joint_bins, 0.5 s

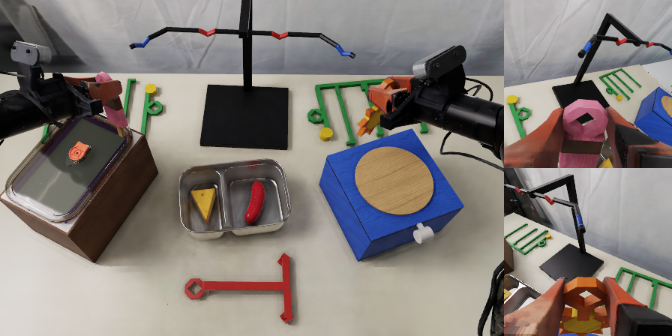R joints -14 99 -75 73 52 -86, 463 -240 283, 69 60 -42, 60 -79 -13, 38. L joints 17 99 -76 -77 54 72, 465 224 284, 67 -64 -38, -52 -77 38, 39. Camera -20 -20 849, 50 0 -86, 1 -100 0

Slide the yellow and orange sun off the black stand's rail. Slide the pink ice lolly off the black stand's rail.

112 90 171 102 125 198 62 126 85 165 174 121 32 63
